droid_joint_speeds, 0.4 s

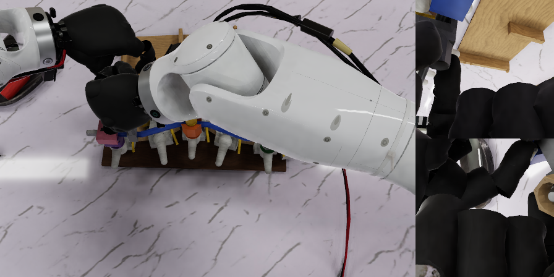R joints -37 -74 13 -84 -115 -38 -11, 437 135 134, 46 2 -89, 8 -100 2, 23, tips -15 -126 207, -7 -153 199, -24 -125 103, -9 -127 94, 10 -120 89. L joints 49 -44 -34 -77 41 -38 -7, 481 130 128, -36 -38 -85, 76 -65 -4, 9, tips 6 150 190, 4 160 183, -15 136 94, 0 135 82, 16 127 79. Camera 151 -2 700, 35 2 -93, 0 -100 -2

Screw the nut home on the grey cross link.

[-0.02, 0.01, 0.01, -0.01, -0.02, 0.02, -0.01, 0.92, 0.000, 0.000, 0.000, 0.000, 0.000, 0.000, 0.000, 0.000, 0.000, 0.000, 0.000, 0.000, 0.000, 0.000, 0.000, 0.00, 0.00, 0.00, 0.00, 0.00, 0.00, 0.00, 1.00, 0.000, 0.000, 0.000, 0.000, 0.000, 0.000, 0.000, 0.000, 0.000, 0.000, 0.000, 0.000, 0.000, 0.000, 0.000]
